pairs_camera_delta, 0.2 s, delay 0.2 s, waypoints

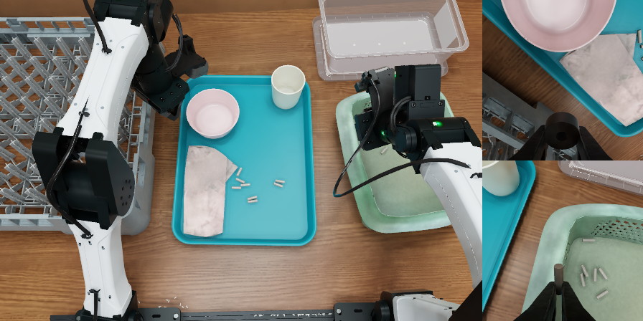R 243 -78 788, -10 -20 97, 96 -29 4, 4. L -137 -96 801, 12 47 87, 71 57 -41, 21. Camera 868, -1 -36 -93

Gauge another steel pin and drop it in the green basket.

R: position x=+40 y=+9 z=+19 rotation rx=-7.4 ry=+7.1 rz=-2.3 grip=+17 | L: position x=+0 y=+0 z=+0 rotation rx=+0.6 ry=+0.3 rz=+0.2 grip=-21
